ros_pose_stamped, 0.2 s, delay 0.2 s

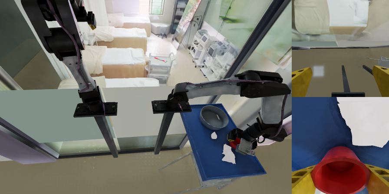R -166 -599 30, 1 1 -100, 56 83 1, 68. L 278 247 500, 47 -1 -88, 2 -100 3, 94. Camera -406 4 732, 67 -10 -74, -9 -99 5
right_pose: {position: {x: -0.1661, y: -0.5985, z: 0.0295}, orientation: {x: 0.292, y: 0.957, z: 0.004, w: 0.004}}
right_gripper: {position: 0.0678}
left_pose: {position: {x: 0.2783, y: 0.2467, z: 0.4996}, orientation: {x: 0.971, y: 0.015, z: 0.240, w: 0.011}}
left_gripper: {position: 0.0944}

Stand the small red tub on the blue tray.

right_pose: {position: {x: -0.1694, y: -0.5877, z: 0.0661}, orientation: {x: 0.304, y: 0.953, z: 0.005, w: 0.003}}
right_gripper: {position: 0.0635}
left_pose: {position: {x: 0.2783, y: 0.2467, z: 0.4997}, orientation: {x: 0.971, y: 0.015, z: 0.240, w: 0.011}}
